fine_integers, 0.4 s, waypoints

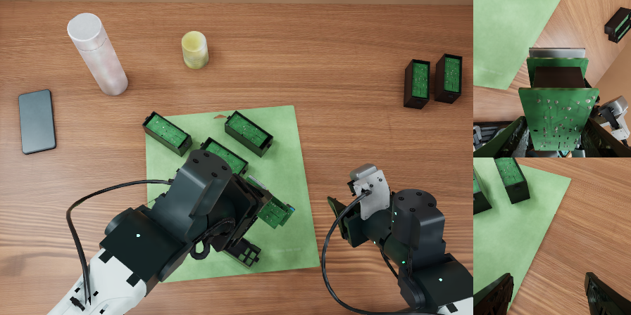R 246 -160 109, 70 35 -62, 44 -90 0, 57. L 205 9 206, 29 -66 -69, 56 -47 68, 34. Camera 45 49 863, 35 -1 -94, -2 -100 1
24565,-16032,10891,-25910,-6061,-12530,5736,20467,850,20580,21792,8475,418,3420

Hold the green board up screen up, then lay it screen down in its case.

32649,-22490,13308,-26943,-3214,-13585,6382,18484,659,15514,23052,10265,-2654,2318
